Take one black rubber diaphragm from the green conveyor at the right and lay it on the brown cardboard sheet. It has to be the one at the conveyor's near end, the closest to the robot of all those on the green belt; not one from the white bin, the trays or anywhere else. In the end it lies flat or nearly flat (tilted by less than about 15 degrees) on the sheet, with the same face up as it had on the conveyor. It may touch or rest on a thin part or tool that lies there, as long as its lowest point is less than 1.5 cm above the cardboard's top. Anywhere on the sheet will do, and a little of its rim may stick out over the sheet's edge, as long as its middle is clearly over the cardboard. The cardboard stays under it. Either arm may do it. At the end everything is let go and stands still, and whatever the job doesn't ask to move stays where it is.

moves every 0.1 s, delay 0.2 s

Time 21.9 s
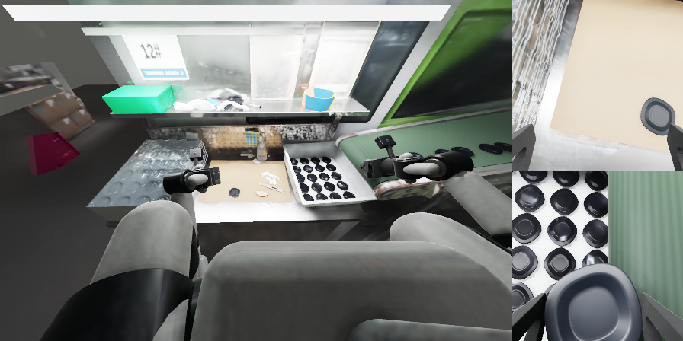C546 R614605356504571571599486508062e618572242 L447616354487571569598499519089e461610252

R480492512502498500500
R473498513501498501500e491513517
R466500515501497501500e486520520
R479492512503499501500
R480491513503499500500
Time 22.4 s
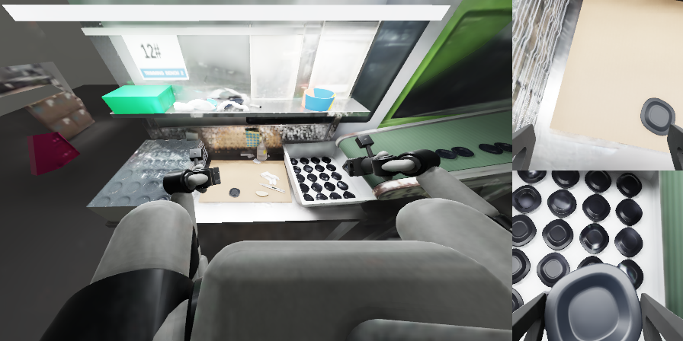C546 R598608361499572569598488513062e616576250 L447616354487571569598499519089e461610252

R475497513501498500500
R466501514501497501500e478521520
R483495511e479522513
R477497511501499502500
R470500512500497502500
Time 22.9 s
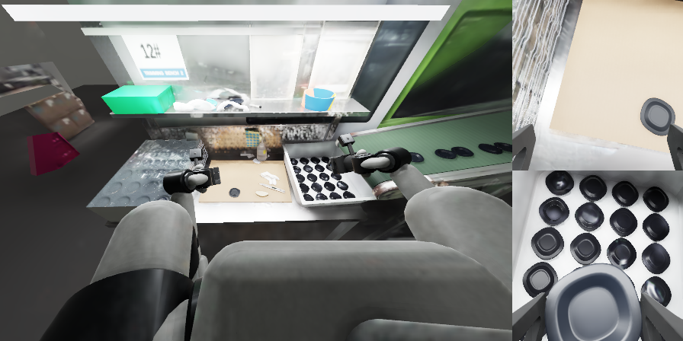C546 R587609366497571570598488516062e610582257 L447616354487571569598499519089e461610252

R463500514501496502500
R483497510e479515511
R481498509e477516511
R471500510500498502500
R459504510499496503500
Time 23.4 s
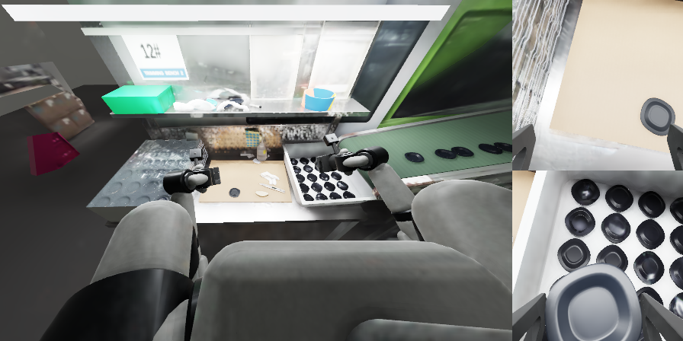C546 R575611370494571570597489519062e601589263 L447616354487571569598499519089e461610252

R483496510e480509511
R481496510502499500500e476511510
R470500509501498502500
R459504509499496503500
R479499508
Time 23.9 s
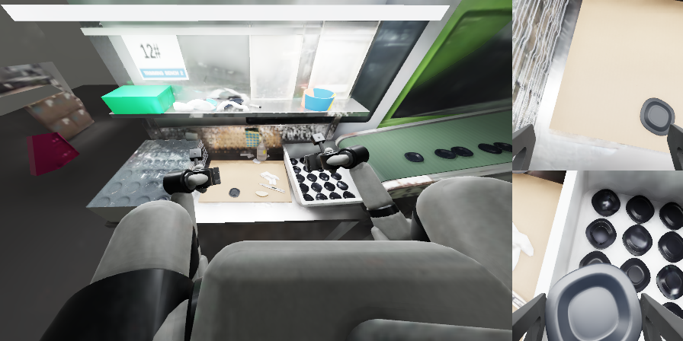C546 R562614374490571570597491523062e591595268 L447616354487571569598499519089e461610252

R482495510502499500500e478506509
R473499510502498500500e472508509
R457503508500496503500
R474502505499498502500
R480499508501499501500
